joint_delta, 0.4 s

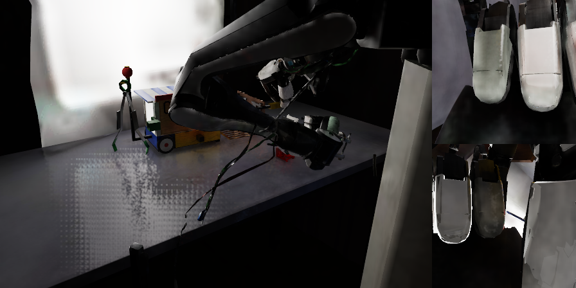R joints -26 -61 42 -86 -68 23, 431 -220 109, 15 10 -98, -98 17 -13, 14, tips 41 90 66, 42 50 71, 27 74 5, 41 73 -7, 56 69 -19. L joints 54 -109 52 145 53 37, 290 -110 55, 70 8 -71, 7 -100 -5, 48, tips 33 -110 75, 36 -37 79, 19 -74 13, 33 -75 -2, 47 -74 -14. Camera -288 583 412, 73 -56 -38, -61 -79 0

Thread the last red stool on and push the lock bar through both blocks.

R500500500500500500486t500500500i500500500 L518497531539479469506t500501500i500499500
